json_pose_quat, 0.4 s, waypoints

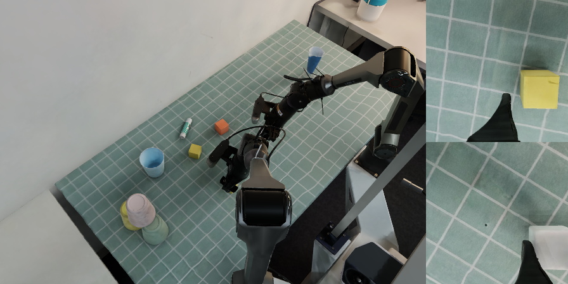R 306 -121 43, 24 16 -96, 54 -84 0, 34. L 253 93 61, 18 6 -98, 20 -98 -3, 65. Camera -30 456 985, 39 -38 -84, -69 -72 0
{"right": {"position": [0.306, -0.121, 0.043], "rotation": [0.043, -0.950, -0.277, -0.139], "gripper": 0.034}, "left": {"position": [0.253, 0.093, 0.061], "rotation": [0.023, -0.991, -0.099, -0.091], "gripper": 0.065}}

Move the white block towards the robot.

{"right": {"position": [0.307, -0.121, 0.028], "rotation": [0.051, -0.949, -0.279, -0.137], "gripper": 0.027}, "left": {"position": [0.260, 0.092, 0.030], "rotation": [0.021, -0.990, -0.103, -0.096], "gripper": 0.064}}
